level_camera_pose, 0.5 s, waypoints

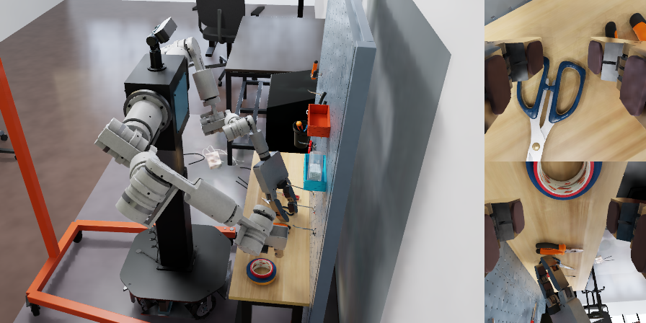R 77 1237 1226, 3 85 52, -98 -8 18, 101. L 204 1338 1535, 38 89 -27, -61 2 -79, 58. Camera 1359, 0 56 83, 100 0 0
R519809557503585552402492518101 L551834634538589473439502421058

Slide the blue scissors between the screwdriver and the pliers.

R519810557503585552402492518101 L549835635536589472436501423063
